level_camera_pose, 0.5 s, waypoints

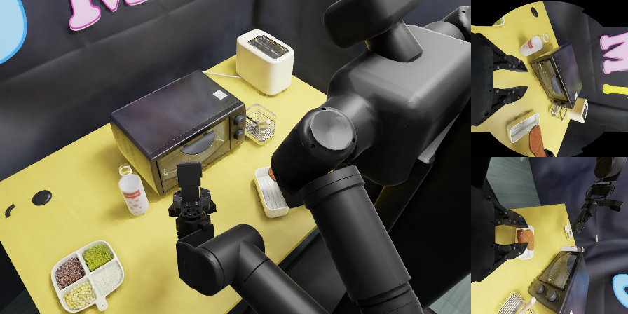R 184 774 646, -77 55 -34, -34 11 93, 40. L -110 732 505, -13 58 80, 99 4 13, 40. Camera 927, 0 76 65, 100 0 0
R546694412423555466466511593040 L473683376487558580599504513040

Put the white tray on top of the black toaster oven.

R563687438408525469468501595000 L487691377531565570589505455040
